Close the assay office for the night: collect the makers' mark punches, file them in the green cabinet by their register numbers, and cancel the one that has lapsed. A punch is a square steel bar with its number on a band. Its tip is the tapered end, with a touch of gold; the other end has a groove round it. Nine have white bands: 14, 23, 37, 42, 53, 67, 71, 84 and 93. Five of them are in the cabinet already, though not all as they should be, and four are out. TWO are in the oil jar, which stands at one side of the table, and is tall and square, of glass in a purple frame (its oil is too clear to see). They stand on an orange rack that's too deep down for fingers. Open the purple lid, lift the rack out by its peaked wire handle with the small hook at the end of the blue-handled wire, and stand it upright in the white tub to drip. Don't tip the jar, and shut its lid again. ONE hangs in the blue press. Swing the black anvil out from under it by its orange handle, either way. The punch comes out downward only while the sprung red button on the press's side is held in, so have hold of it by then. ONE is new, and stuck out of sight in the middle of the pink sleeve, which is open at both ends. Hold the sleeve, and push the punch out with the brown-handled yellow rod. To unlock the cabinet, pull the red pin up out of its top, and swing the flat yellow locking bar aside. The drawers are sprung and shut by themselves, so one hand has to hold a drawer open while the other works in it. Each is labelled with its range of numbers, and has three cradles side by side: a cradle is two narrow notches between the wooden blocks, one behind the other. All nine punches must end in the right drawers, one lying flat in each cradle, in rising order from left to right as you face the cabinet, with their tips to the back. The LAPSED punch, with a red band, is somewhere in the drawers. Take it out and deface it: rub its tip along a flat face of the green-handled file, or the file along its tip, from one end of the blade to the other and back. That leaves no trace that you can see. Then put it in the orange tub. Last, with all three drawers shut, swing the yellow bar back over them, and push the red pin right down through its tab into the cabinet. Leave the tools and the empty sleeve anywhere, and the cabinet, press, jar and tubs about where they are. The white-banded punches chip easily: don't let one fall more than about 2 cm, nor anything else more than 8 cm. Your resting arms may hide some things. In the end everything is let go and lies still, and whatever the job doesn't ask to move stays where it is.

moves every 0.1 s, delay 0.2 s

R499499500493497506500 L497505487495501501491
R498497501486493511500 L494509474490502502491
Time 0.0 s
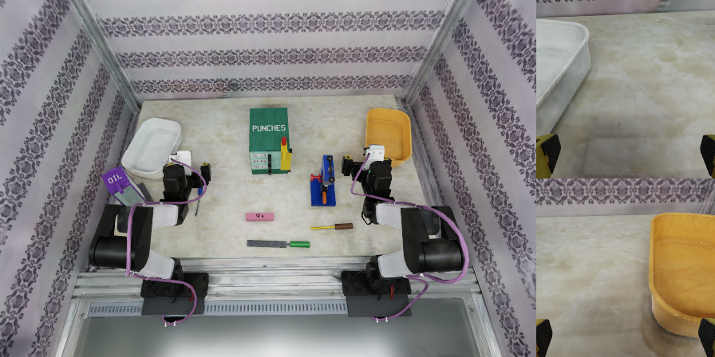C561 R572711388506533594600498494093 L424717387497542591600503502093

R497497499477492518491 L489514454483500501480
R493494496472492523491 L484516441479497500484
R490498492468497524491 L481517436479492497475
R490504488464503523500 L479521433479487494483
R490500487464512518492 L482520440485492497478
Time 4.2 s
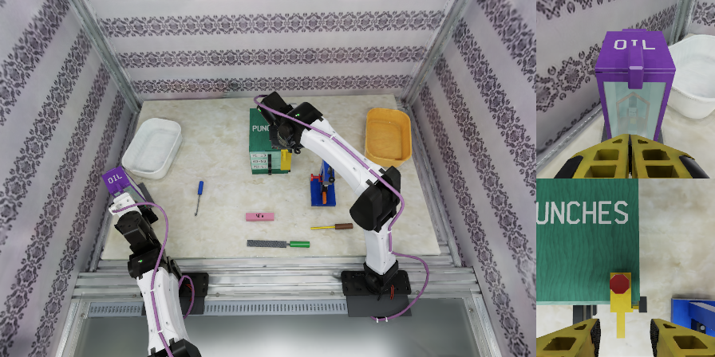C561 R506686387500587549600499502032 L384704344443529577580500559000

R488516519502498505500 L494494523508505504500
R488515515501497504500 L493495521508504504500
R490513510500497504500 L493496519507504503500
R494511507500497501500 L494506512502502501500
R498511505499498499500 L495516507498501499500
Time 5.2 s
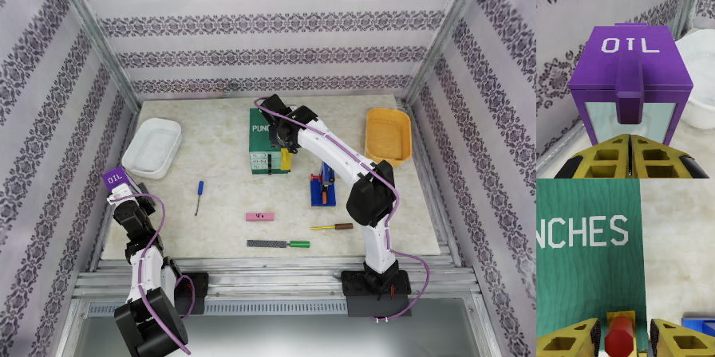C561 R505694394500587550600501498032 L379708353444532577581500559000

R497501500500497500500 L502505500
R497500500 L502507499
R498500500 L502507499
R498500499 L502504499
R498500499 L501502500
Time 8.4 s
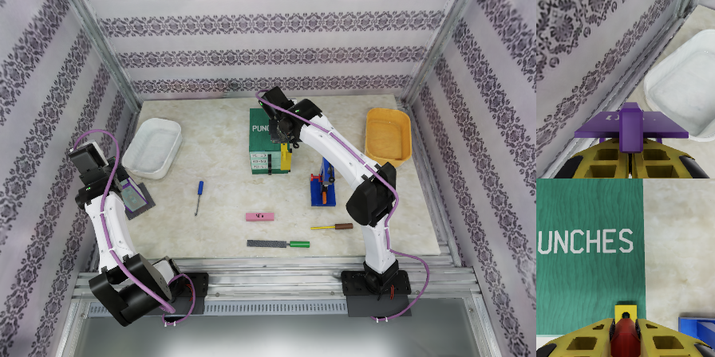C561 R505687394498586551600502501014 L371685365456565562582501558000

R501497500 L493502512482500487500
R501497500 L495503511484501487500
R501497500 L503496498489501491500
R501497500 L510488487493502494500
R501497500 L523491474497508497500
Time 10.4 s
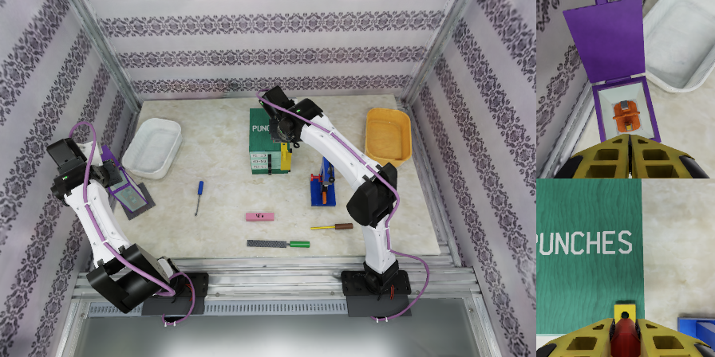C561 R505686394498585552600502501014 L376683358475579556592500540000

L502502499
hold
hold
hold
R495503493497502497490 L508502506499496491514
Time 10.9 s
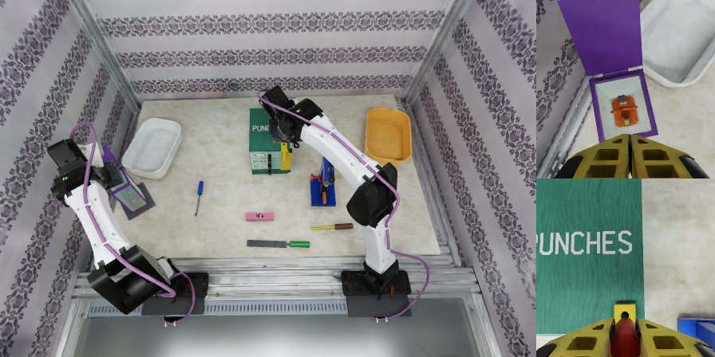C561 R505686394498585552600502501014 L377683357477580555592499540000

R491505486495503494490 L516504512498492482506
R486503477495504494490 L531509515494484469506
R481509470494504494490 L542511517492477460500
R476518466495503496490 L549517516485475464510
R474519469498503499490 L550523515479477470507
R480522478498503500490 L549531518476498489511
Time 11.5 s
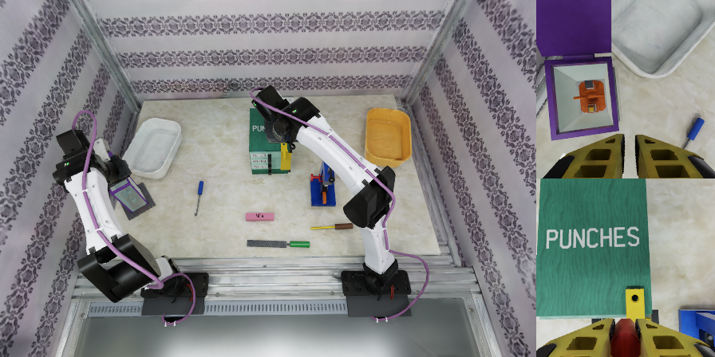C561 R501681389499584554600501500014 L386687361493588548584479551009

R485520485499502501490 L544537518476517504508
R493512497500501504490 L545542518477532510512
R498509504501499505490 L544543519479539511508
R501509506501498504490 L542545521480540513507
R501510507500498504490 L542547520481540515500
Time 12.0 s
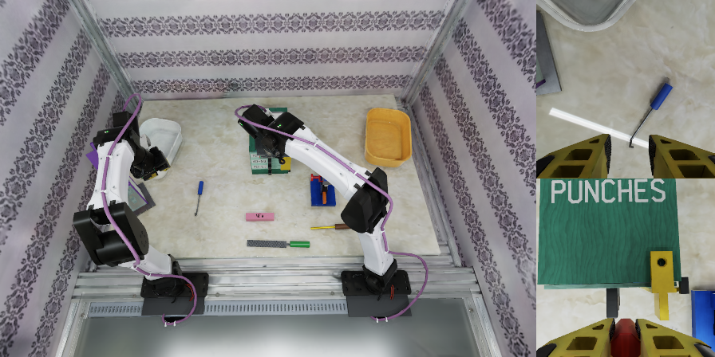C561 R496689382501586551600498500014 L409701370509597521589483543027

R502512508499498504490 L536547518484535515500
R501513507499498503490 L530548517487530513500
R504511502498498502490 L516537505490518508500
R506508498497499501490 L507527497493508503500
R504504497497499501490 L500513497496502502500
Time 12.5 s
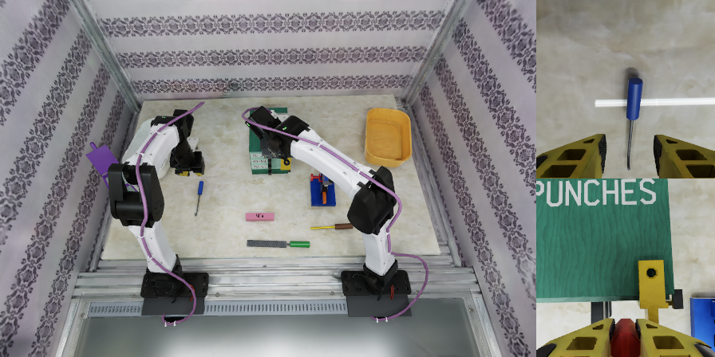C561 R500693385501586552600499500014 L429720377503600496600497499032

R500502497497499502490 L497510497497501502500
R497503496497498502490 L497508497497501502500
R497503496497498502490 L497508497497501502500
R497503496497498502490 L497508498497500502500
R497503496497498502490 L497508497497500502500
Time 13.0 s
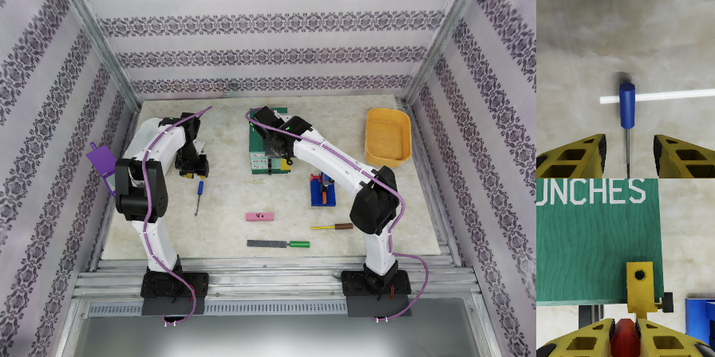C561 R502694385502586551600498499014 L430723377502600494600498494032

R497503497 L497508498497500502500
R498502497 L497508498498500502500
R500502498 L497506498
L498503499
hold
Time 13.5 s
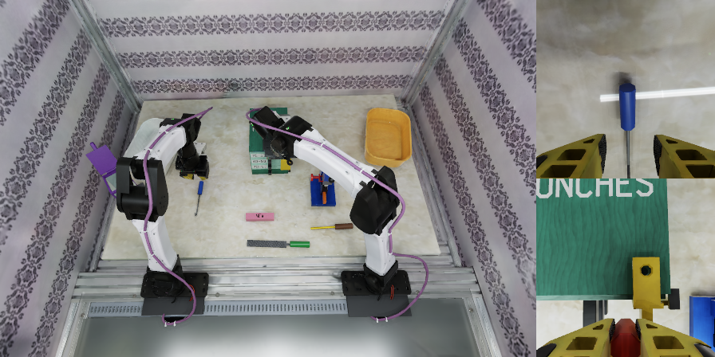C561 R501694384499587549600500501014 L430725376501600492600498494032

hold
hold
hold
hold
R504499499 L501509503501498500500
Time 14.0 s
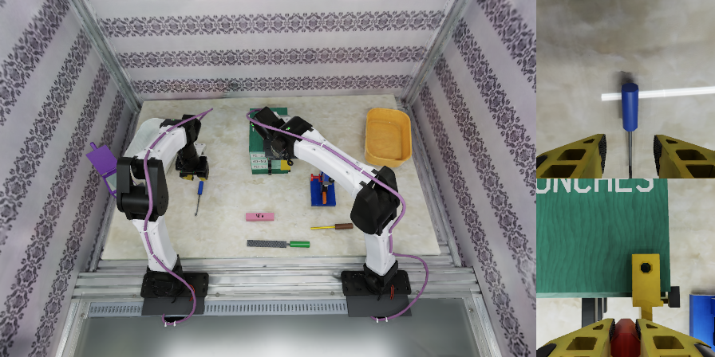C561 R501695384499587549600500501014 L430725376501600492600499494032

R509499498 L501518505501496500500
R512501495501500500490 L501525507502496500500
R512501493502500501490 L501527508502496500500
R513503494 L501521506503496500500
R514504496 L501516505502497500500
R515505501 L501513500501499500500
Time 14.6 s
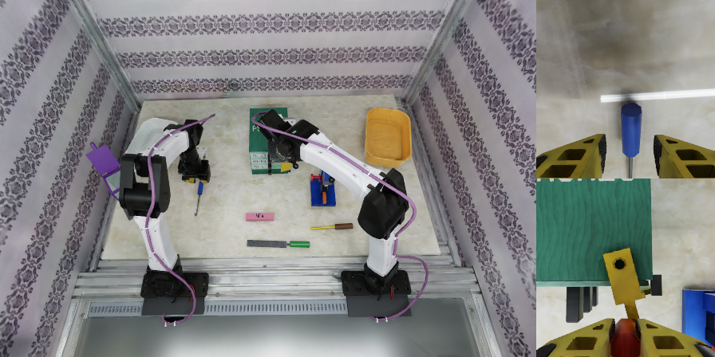C561 R505695381499587549600500502014 L430733377500600492600499495032

R516505505 L501512497499501500500
R516506510 L500509496
R516506515500499499490 L501504498
R512507520
R509508523
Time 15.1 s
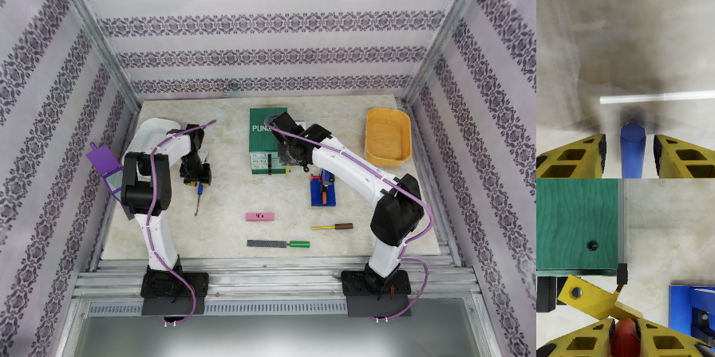C561 R512695380498587549600501502014 L429737377500600491600499496032

R506508523501500499490
R501509520500500499490
R500512518498499498490
R500513518497499497490
R500512520497499498490
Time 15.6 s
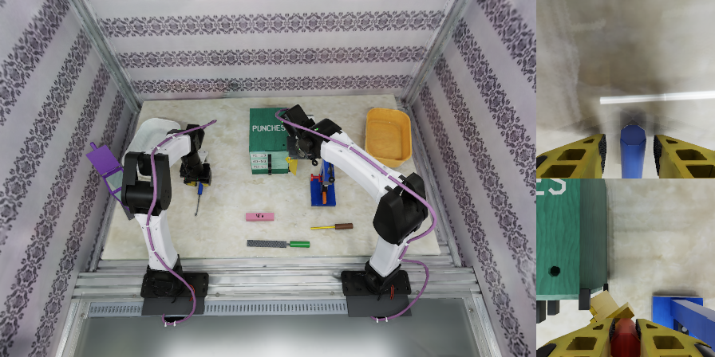C561 R518695385500587549600500501014 L429738377500600492600499496032

R500512521497500498490
R499512516497500499490
R497512510497499499490
R495512505497499499490
R494512505497499498490
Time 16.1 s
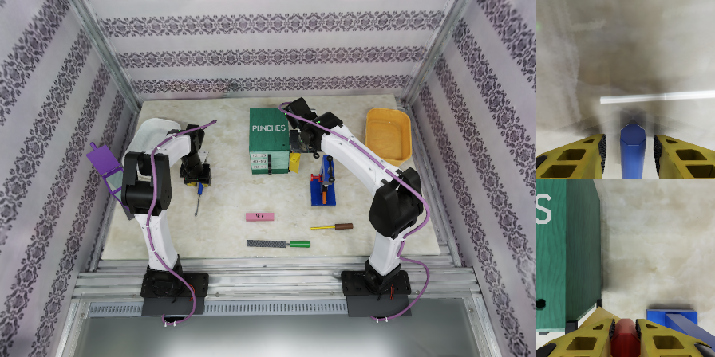C561 R520695390500587549600499500014 L429738376500600491600499495032

R497501502498499499490
R500491500
R504487496
R507486494497500497490
R509488493495501495490
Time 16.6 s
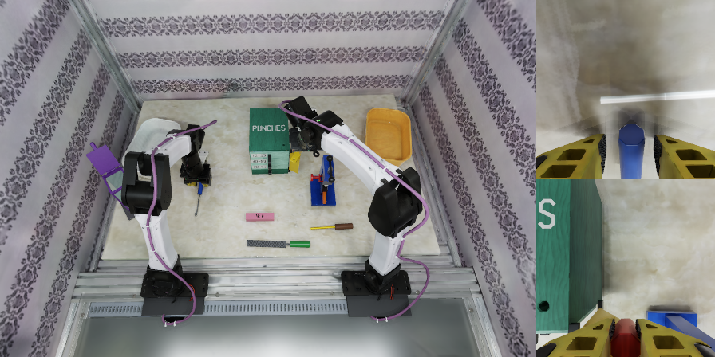C561 R520693391500587550600500501014 L430738376500600491600499495032

R509485493495502494490
R502486495496503495490
R496493494496503495490
R486504494496503495490
R478510495497504495490
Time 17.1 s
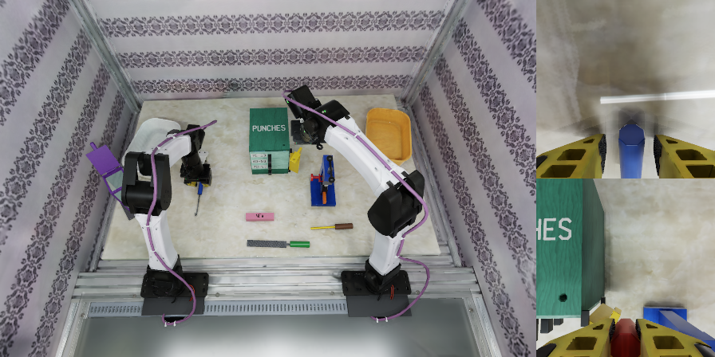C561 R521684391500587550600500501014 L430738376500600491600499495032

R470512495498504496490
R468512496498504496490
R471507497499502498490
R473503499501500500490
R484503498
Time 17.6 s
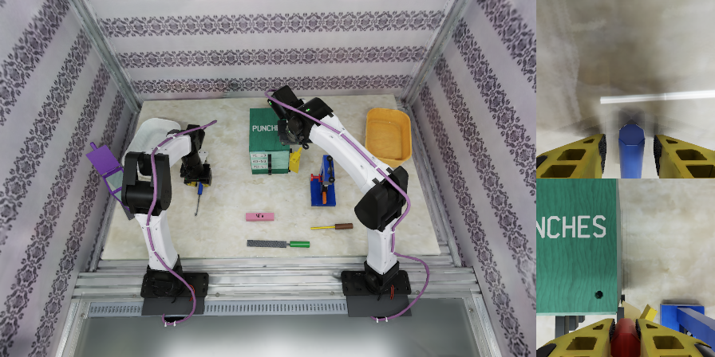C561 R510684390500587549600500501014 L430738376500600491600499495032

R492504499
R496507500
R496507501
R496507501
R497508501
R498508499499502498490
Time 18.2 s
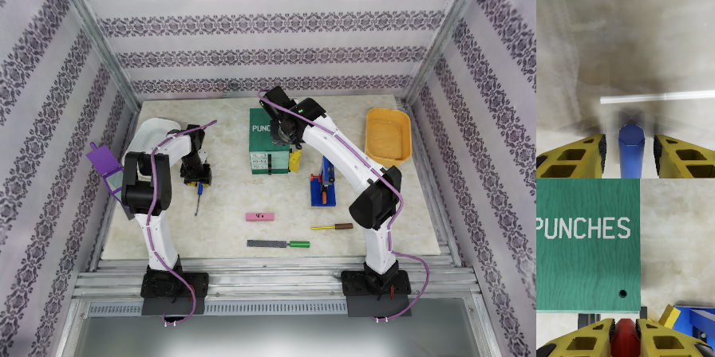C561 R505683390497586550600502502014 L430738376500600491600499495032

R500506498
R501503498
R502502499
R501502499
R501502499
